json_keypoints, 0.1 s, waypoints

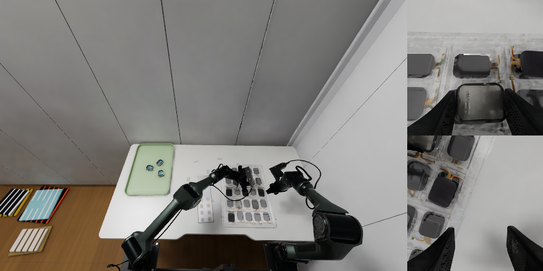R 295 -349 119, 22 -6 -97, 38 -91 15, 48. L 376 -248 30, 6 -82 -56, -100 -7 -1, 42. Camera -78 52 977, 65 0 -76, 1 -100 1
{"right": {"points": [268.2, -341.3, 235.9, 282.1, -317.8, 114.2, 308.2, -379.7, 124.2]}, "left": {"points": [369.3, -148.6, 97.4, 345.7, -249.6, 29.6, 407.1, -245.5, 30.1]}}

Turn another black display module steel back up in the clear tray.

{"right": {"points": [267.6, -341.2, 235.8, 282.2, -318.1, 114.2, 308.3, -379.4, 124.3]}, "left": {"points": [370.7, -146.9, 88.2, 351.3, -247.8, 20.5, 405.5, -243.4, 20.2]}}
